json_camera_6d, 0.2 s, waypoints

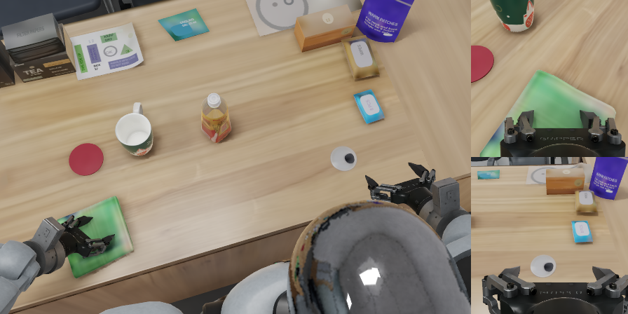R 335 27 1192, -24 -43 87, 95 -27 14, 102. L -317 168 1285, 36 -15 92, 78 58 -21, 66. Camera 1288, 0 -35 -94
{"right": {"position": [0.335, 0.027, 1.192], "rotation": [-0.177, -0.864, -0.471, 0.953, -0.270, 0.136], "gripper": 0.102}, "left": {"position": [-0.317, 0.168, 1.285], "rotation": [0.503, -0.800, -0.327, 0.785, 0.581, -0.215], "gripper": 0.066}}

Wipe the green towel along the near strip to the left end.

{"right": {"position": [0.335, 0.027, 1.192], "rotation": [-0.177, -0.864, -0.471, 0.953, -0.269, 0.136], "gripper": 0.102}, "left": {"position": [-0.369, 0.186, 1.282], "rotation": [0.503, -0.806, -0.313, 0.790, 0.575, -0.211], "gripper": 0.065}}
